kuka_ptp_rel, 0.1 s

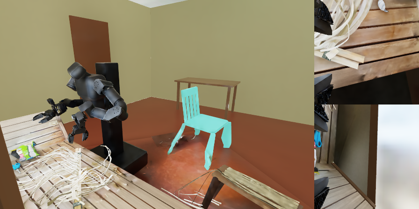R joints 44 -9 -6 -150 -10 24 3, 382 -230 265, 97 12 -23, 13 -99 1, 82. L joints -22 61 -63 -152 -19 64 -57, 224 112 121, 4 -34 -94, -98 17 -11, 73. Camera 802 1329 790, -77 -57 -28, -59 81 0

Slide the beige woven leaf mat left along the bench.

L: PTP_REL {A1 -3.16, A2 -2.21, A3 -4.17, A4 2.68, A5 -2.20, A6 -1.35, A7 -2.42}
L: GRIP(70.1)
